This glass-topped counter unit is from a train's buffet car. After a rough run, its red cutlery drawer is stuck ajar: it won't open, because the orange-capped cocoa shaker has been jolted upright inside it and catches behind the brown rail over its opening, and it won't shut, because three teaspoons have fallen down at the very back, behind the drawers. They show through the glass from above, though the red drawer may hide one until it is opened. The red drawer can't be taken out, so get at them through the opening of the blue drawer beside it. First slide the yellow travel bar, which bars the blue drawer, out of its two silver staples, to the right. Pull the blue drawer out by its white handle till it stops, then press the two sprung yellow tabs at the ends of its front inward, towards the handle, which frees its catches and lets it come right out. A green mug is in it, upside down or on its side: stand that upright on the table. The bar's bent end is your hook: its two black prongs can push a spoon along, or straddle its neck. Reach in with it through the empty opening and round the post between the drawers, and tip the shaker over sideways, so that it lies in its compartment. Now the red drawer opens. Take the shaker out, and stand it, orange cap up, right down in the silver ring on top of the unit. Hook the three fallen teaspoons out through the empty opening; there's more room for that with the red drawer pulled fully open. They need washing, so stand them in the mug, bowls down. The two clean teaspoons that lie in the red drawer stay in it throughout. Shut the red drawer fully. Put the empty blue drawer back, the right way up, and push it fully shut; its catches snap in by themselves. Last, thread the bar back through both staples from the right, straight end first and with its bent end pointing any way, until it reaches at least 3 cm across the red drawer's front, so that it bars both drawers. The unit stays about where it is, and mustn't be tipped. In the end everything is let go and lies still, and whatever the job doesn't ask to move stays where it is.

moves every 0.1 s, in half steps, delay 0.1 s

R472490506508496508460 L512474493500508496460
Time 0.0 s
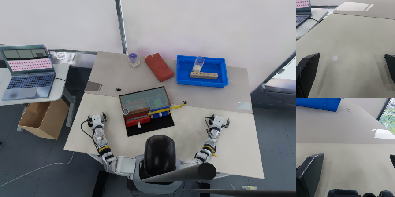C560 R621763367550520584585473456082e573738295 L417765374468529590595512529082e453743290

R445480511517492513460 L525446488498516494460
R427472514521490519465 L531424486498522492460
R427462516525492521485 L533414488500524492460
R425462516523490521494 L533416484497524490462
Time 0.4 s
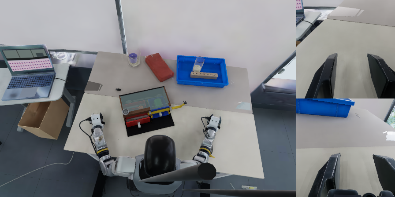C560 R610760369544516589590484459035e569742291 L422755372480532593598509518021e450741286

R425464516523490521500 L533418482497522490478
R427468514521490521500 L533420482497522490500
R425470512521492523500 L533422480497522490500
R430472510519492525500 L531424480495522490500
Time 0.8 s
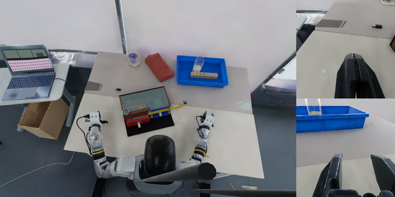C560 R599756371538510592593499462034e565745288 L428743369493534594600505505000e445737284

R432478510520494527500 L537426478494524492500
R438484508518494529500 L541430476494526492500
R444490503514496527500 L543438475496524492500
R448490501514496529500 L552454473494526492500
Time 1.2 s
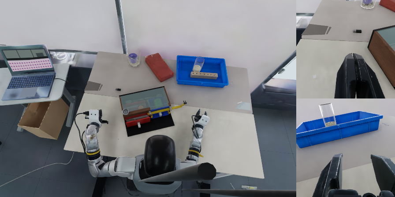C560 R588752373533505594592517466034e559747287 L436731366510537592599500489000e440732284

R448492501514498533500 L564470470494528492500
R454494501512498529500 L559482475494526496500
R460496500510498529500 L561498476496524498500
R458498498510498529500 L565510476494524500500
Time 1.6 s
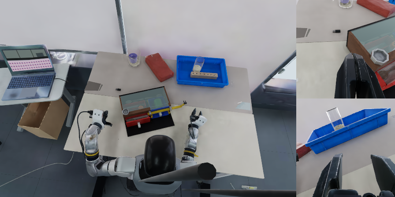C560 R581751373533504594588535468034e553749287 L447727362526540588596496473000e438729285

R456500499510498531500 L571518474494526498500
R458500498510498531500 L573524474492526498500
R460498498510498531500 L575528474494526498500
R470498500507498522500e486502495 L547520483496516500500e501504490
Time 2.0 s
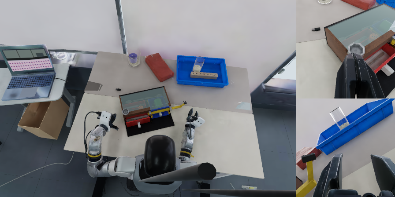C560 R575751373532504595580552470034e549749286 L460729357540543581590495458000e439730284

R482498499505498510500e502500494 L520510493498506500500e500498492
R478498499505498512500 L526510492498508500500
R480502499503498512500e498500494 L522508493498508500500e500500498
R472506500505498522500 L541516488496514500500
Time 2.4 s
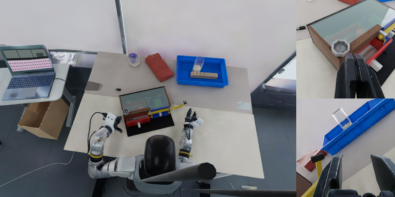C560 R572751372532504595575560472034e548749285 L468732354548544576586494449000e439731283

R478500499505498514500e496500496 L526512492498508500500e502502498
R484500499503500510500e504500496 L514506495e500500498
R478502499503498514500 L525510490498508500500
R478502499503498514500e498500496 L522510493498508500500e502502500
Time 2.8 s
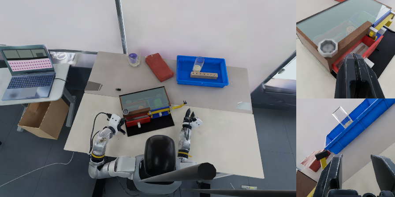C560 R571751372532504595571565473034e547749285 L473734353552545573583494444000e440731283

R472504498505500520500 L541516488496514500500
R478502497505498514500e496500494 L526510492498508500500e502502502
R474500498507500520500 L541516488496514500500
R478502499503498514500e500500496 L526512492498508500500e502502502
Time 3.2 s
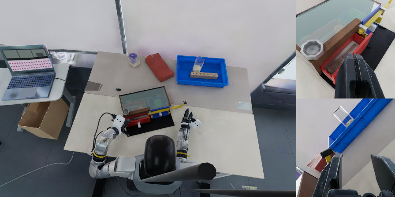C560 R568751372532504594565572474034e546749285 L479736351557546568578494438000e440732283

R482504499501498512500e504500496 L516508497e500502500
R476504499503496514500 L528512492498508500500
R478504497503498514500e498500496 L524510493498508500500e502502504
R474504498505500520500 L541516488496514500500
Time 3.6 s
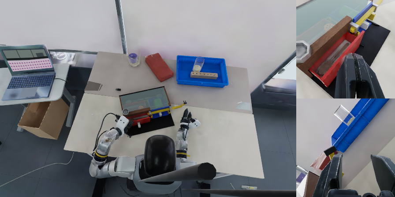C560 R566751372532505595560576476034e547749284 L484738349561548564574493434000e440732284

R478504497503498514500e496500496 L526510494498508500500e502502506
R484504499501498510500e502500498 L514508497e502502504
R476506497503498516500 L526516494498506502500
R478506497503498514500e498500496 L522514497e504504508
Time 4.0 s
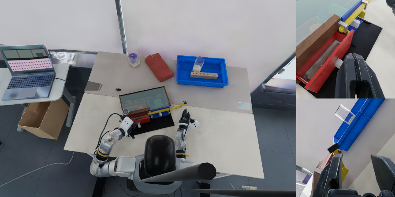C560 R565751372532505595554581477034e546749284 L490739347565548559570493429000e441732285

R472508498505500522500 L540522492496510504500
R476506499503498514500e498500498 L524516497498504504500e505504512
R482506499501498510500e502500498 L516510499e502502508
R476504497503496514500 L524518495496504502500
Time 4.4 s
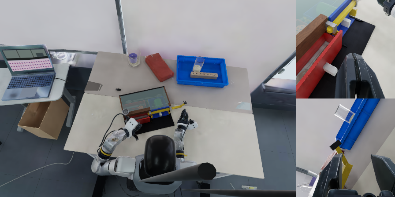C560 R562751371533505594546586479034e546749284 L495742345567550555566493425000e442733287

R478506497501498512500e498500498 L520514497e505504510
R480506499501498510500e502500498 L514510499e504504508
R476504499503498514500 L518526507498496508500
R478504499503498514500e496500500 L515522509500494508500e513512515
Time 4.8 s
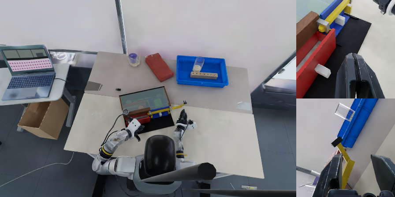C560 R561752371532506594541589480034e546749283 L500744345568551552564493424000e443735289

R472504498505498518500 L525536509499492514500
R476502499503496512500e498500498 L512526505499494510500e513510513
R476504497503498516500 L520532507499494512500
R478504499503498510500e500500500 L508524506498494508500e509506510
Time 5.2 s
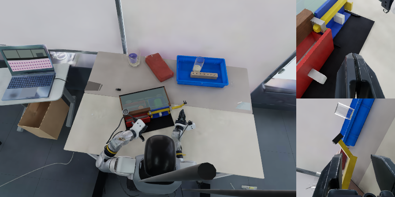C560 R559752371532506595534592483034e546749284 L503748345564555554566497425000e446737292

R480504497503500512500 L512526507498494508500
R482504499500498508500e500500500 L504520506498494506500e506502508
R486500499500498506500e504500500 L502510508e506502506
R484500501e510500501 L496504506e502500504
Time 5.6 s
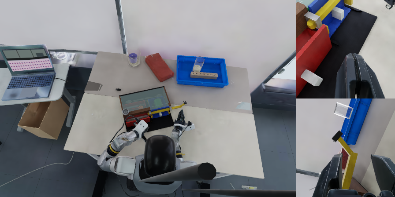C560 R558752370533506594530594483034e546749284 L506752345561558555567499426000e448738294

R476500499505498514500 L496500506
R476502499505498514500e494500500 L496500506e498498504
R470504498505498522500 L496500506
R476502499503496514500e496500500 L498500504e496496502
